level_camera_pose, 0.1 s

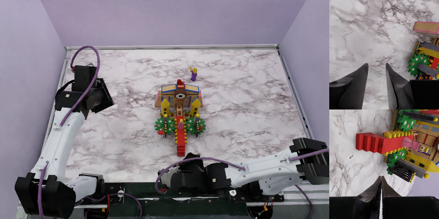R 94 847 285, -35 65 67, -21 -75 62, 0. L -206 746 455, 7 78 62, 91 -31 28, 25. Camera 944, 0 87 50, 100 0 0
R523712321465565567479425562000 L448686364507578562591469528025

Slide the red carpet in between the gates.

R519716318459555573475416548000 L449685365508575565591468526026
